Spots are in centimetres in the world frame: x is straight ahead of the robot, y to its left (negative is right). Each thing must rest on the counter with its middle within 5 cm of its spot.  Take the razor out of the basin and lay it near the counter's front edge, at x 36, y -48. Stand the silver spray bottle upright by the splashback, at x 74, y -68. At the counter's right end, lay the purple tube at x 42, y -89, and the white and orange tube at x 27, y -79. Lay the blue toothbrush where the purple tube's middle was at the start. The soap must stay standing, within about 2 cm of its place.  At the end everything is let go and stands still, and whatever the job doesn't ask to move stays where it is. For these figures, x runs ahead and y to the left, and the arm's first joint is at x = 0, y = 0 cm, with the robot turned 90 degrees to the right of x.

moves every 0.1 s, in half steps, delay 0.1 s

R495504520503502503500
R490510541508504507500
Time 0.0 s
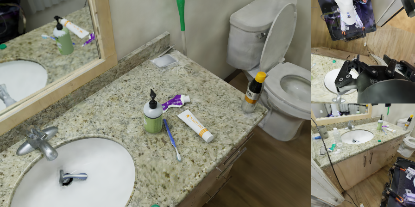C551 R486640240513597480447490416088e591570219

R483516566513508511500
R481520586517510512500
R479522597518510515500
R479522598518510515500
R480522599518510515500
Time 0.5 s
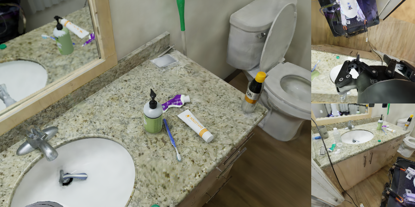C551 R482642253505599488442493419088e591570219

R480522599518510515500
R480522599518508515500
R480522599518508515500
R480522599520508515500
R480522599521508514500
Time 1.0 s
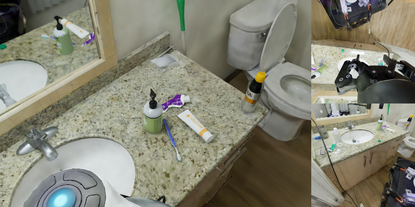C551 R478646269495600498437495423088e589570220

R480522599521508514500
R479522598519508513500
R479520598518508515500
R480520599520508515500
R480520599521510514500
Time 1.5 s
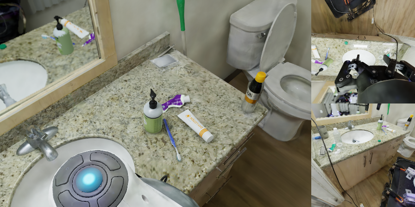C551 R474650286486599509432498426088e586569221

R480520599521510514500
R481520597519510513500
R479520598519512513500
R479520598519512513500
R479520598521512514500
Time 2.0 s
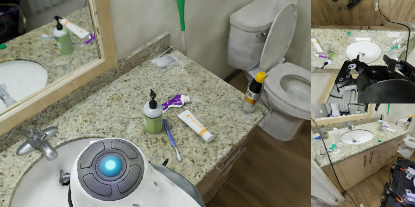C551 R470654303479595521428499430088e581569224

R479520598520512515500
R479520598520514515500
R480520599518514515500
R480518595519512513500
R486514571514510509500
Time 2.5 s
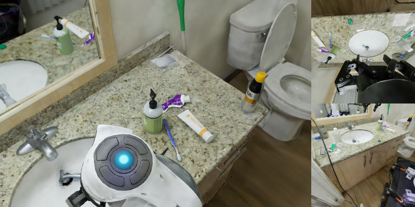C551 R467657318473591532424500435088e575569228

R486510565514508509500
R483504560512508508500
R483500560512508508500
R487500557511506506500
R489498543509504505500
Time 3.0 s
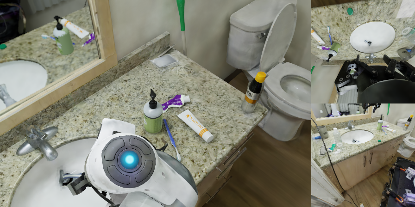C551 R464661328469587539421500439088e570570232

R491498539507504505500
R489496537507504505500
R491496537507504505500
R491496537509504505500
R491498537509506503500
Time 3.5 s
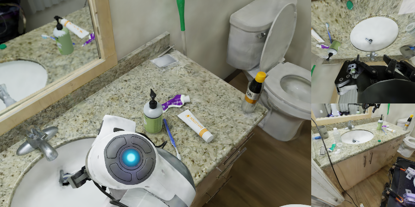C551 R463661331468585541420499439088e568570234

R491498537508506503500
R491496531506504502500
R493494527505502504500
R495492521
R495492520
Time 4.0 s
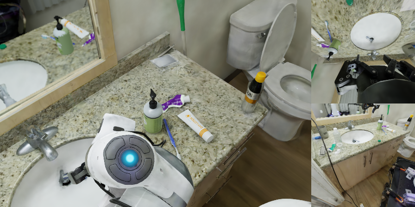C551 R463662334467584544419500441088e567571235

R497492516
R497492516
R499494515
R499496510
R498498506
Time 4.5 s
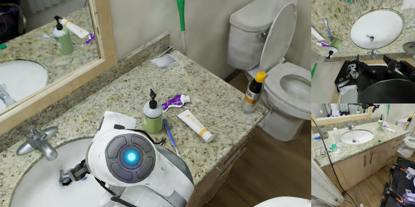C551 R462661336467583545419500441088e566571236

hold
hold
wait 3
R494520504499494496500
R485538512500490494500
R476562519501482492493
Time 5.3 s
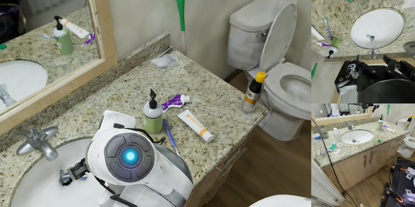C551 R462662337467583545420501441088e564572237

R469576527501476490493
R465586532499474489491
R464586536499472489500
R462586537499472489494
R458584534499472491500
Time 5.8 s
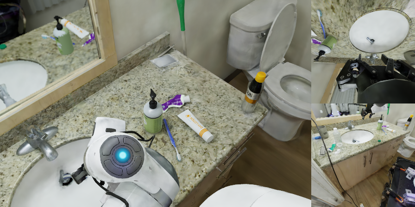C551 R458676341467585541428506431077e556575243

R457582534499472491493
R457582534499472491500
R457582534501472492493
R457582534501472492500
R457582534501472492493
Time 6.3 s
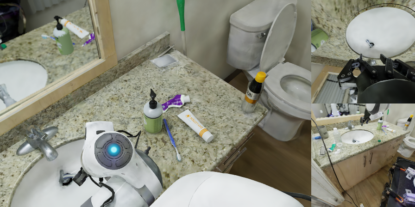C551 R452693347467588536441511420065e545584254

R457582534499470491500
R455582533498470493493
R455582533498472493500
R455582533498472493493
R455582531499472491500
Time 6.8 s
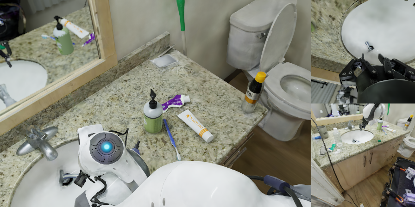C551 R446709352468589531456515412058e538594265

R455582531499472491493
R458580530497472490500
R467558522496478492500
R469550521496480492500
R474542519498480493500
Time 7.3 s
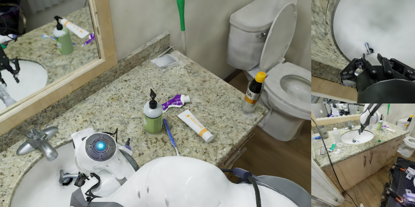C551 R440723357468591527468517407051e533605273

R476538515498480493500
R479534512498482493500
R482530511496484492493
R483524507498486493493
R485520506498488495495
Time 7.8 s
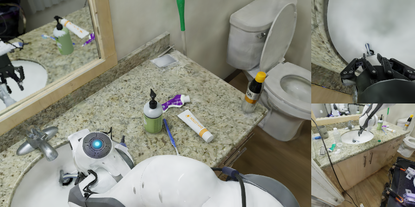C551 R437729360469592525475518405044e531612277

R486516504498488495500
R489516502498488495500
R489516502498488495500
R491512501497490497500
R494506498495492496500
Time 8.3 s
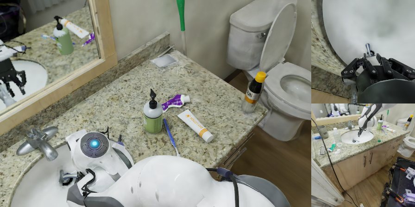C551 R436732361469592525479519404044e529616278

R495502496495492496500
R496498494497494497500
R496496494497494497500
R496498492497494497500
R498498493497494497500
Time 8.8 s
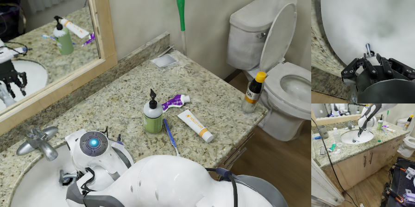C551 R435733361469592523481518404044e529617279

R499498496
hold
hold
hold
hold
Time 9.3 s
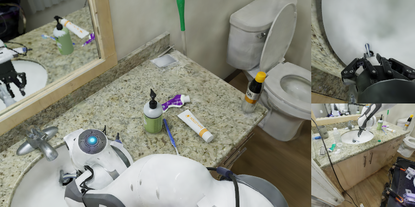C551 R435733361470593522483517403044e529618279

hold
R492518504
R487538508499504502500
R478560516
R469576521499506502500
R462584525502506501500
R459582526502508501500
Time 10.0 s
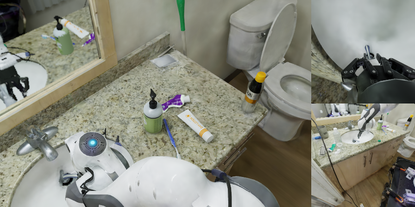C551 R434742362470593521482516403044e527625281

R463562521504506501500
R467552522504506501500
R471542522504506501500
R476536521502506501500
R478534520503506499500
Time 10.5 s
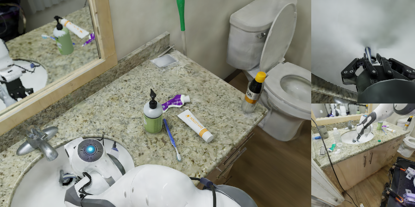C551 R430753365470593521481516403044e524638283

R480522514503506499500
R482520511504506499500
R482516509504506499500
R485518507503506499500
R487518508503506499500
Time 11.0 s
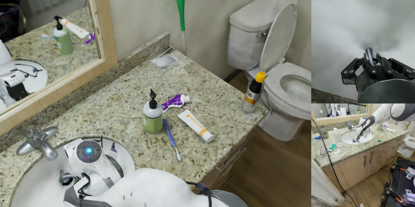C551 R428757366470593521481516403044e523644283

R486518510502506501500
R487516508502506501500
R487512506
R488508504
R489502502
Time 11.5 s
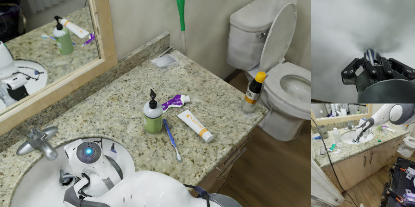C551 R427760368470593521480516403044e523648283

R489500501
R490500499
R492500497
R494500498
hold
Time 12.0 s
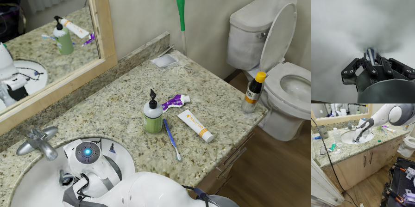C551 R426760368470593522479516404044e522650282

hold
hold
hold
hold
hold
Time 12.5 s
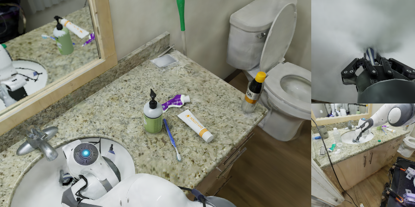C551 R426760368470593523478517404044e522650282

hold
hold
R500500500500500500460
R500500500500500500460
R500500500500500500460
R500500500500500500469
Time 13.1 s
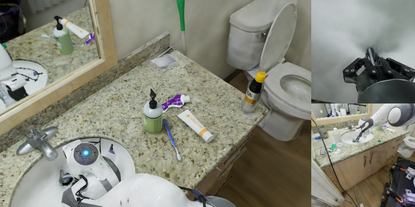C551 R426759368470593523478517404026e522650282

R501502498500500500475
R503504497500498500476
R503504497500498500476
R503504497500500500476
R503504497
R503504497
R503504497
R503504497
R505486498
R508470496
R529442491
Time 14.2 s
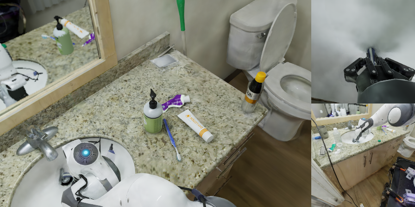C551 R426759368470593523478517404024e522647282

R549416487
R567392483
R579378479
R584372470
R585374462
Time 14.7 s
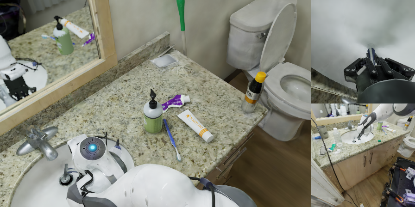C551 R434747368470592524476517404024e526632282

R587376458499494497490
R585378455498494499490
R587380458500494500490
R587380458500494500490
R593388463502492501490
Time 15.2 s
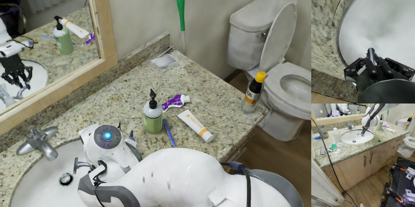C551 R449729365471593523476517404024e536611279

R597392464502492501490
R600408469502492501490
R600420473500492500490
R571440478502492501490
R570450482502492501490
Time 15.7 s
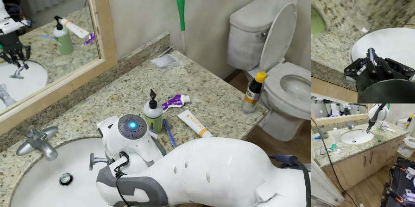C551 R466717362472593522478516404024e547596275

R571456484503490499490
R580462490503490499490
R591462495503490499490
R594464499504490499490
R594466499504490499490
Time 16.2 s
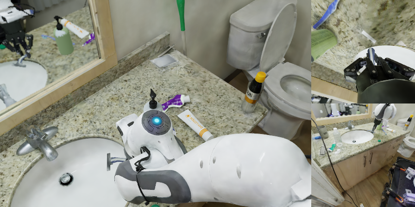C551 R481715362473594520482516403024e555590272

R590466497504490499490
R588468497504488499490
R588466497504488499490
R587466498504488499490
R589468499504490499490
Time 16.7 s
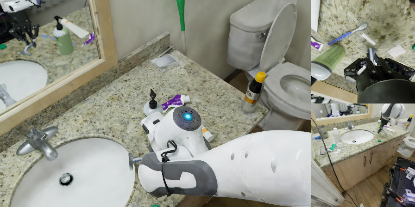C551 R498714362474595519485516402024e563586270

R589468499504490499490
R589468499503490499490
R587468498503488497490
R587468498503488497490
R588468497501488496490
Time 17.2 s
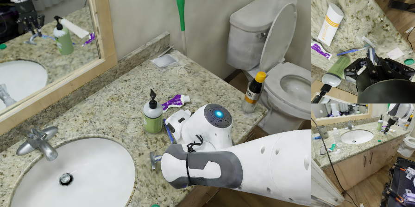C551 R517713363474595519489517402024e571583267

R582474497501488498490
R573478498501490498490
R556480496501490498490
R535492497501492498490
R517498495502492501490
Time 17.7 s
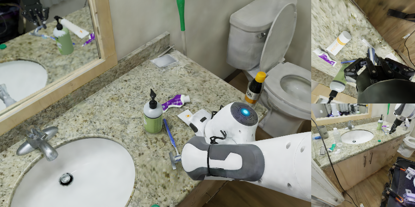C551 R532714363476595518492516402024e575581266

R505504498502492501490
R501504503502494501490
R499504508504494501490
R498502512504496501490
R499502515506496502490
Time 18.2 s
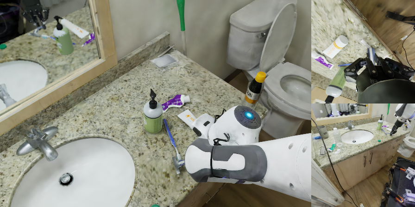C551 R533717361476596515494514401024e576582266

R499504516506496502490
R496506518506496502490
R496502518506496502490
R496496518506496500490
R496496518506496500490
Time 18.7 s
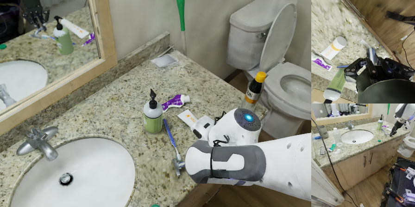C551 R534719361476596515494514401024e576582268

R496496518506496500521
R496496518506496500521
R496496518506496500521
R495496513504496501513
R495496509
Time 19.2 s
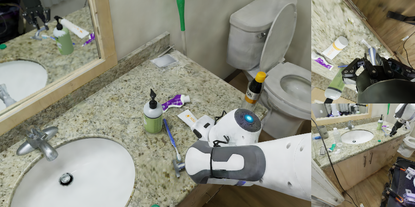C551 R534719362475595517495516401045e576583268

R495496509
R495496507
R495496507
R497496503
hold
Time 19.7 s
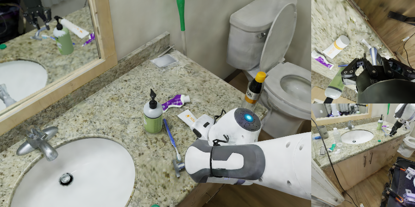C551 R533719363475595518496517402045e576583269

hold
hold
hold
hold
hold
